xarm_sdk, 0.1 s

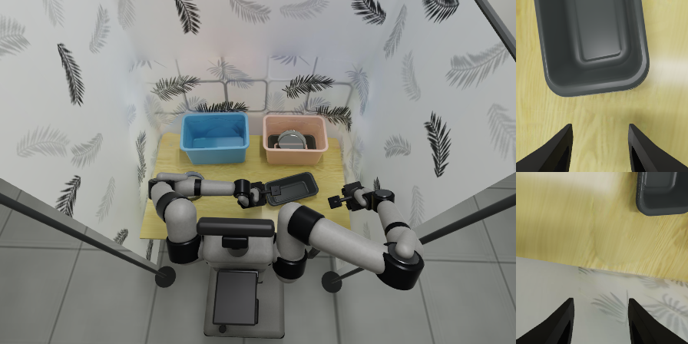R 244 -412 254, 26 9 -96, 92 29 27, 38. L 303 -78 132, 33 -36 -87, -94 -16 -29, 40. Camera -185 -43 1275, 47 -1 -88, 2 -100 2
right.set_servo_cartesian([244.4, -411.5, 253.6, 164.3, -0.2, 107.5])
right.set_gripper_position(363)
left.set_servo_cartesian([303.4, -77.5, 132.2, -161.3, -23.0, -87.9])
left.set_gripper_position(375)

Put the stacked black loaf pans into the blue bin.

right.set_servo_cartesian([244.6, -411.7, 253.6, 164.2, -0.2, 107.5])
right.set_gripper_position(379)
left.set_servo_cartesian([297.3, -115.1, 125.9, -161.1, -25.5, -88.5])
left.set_gripper_position(380)
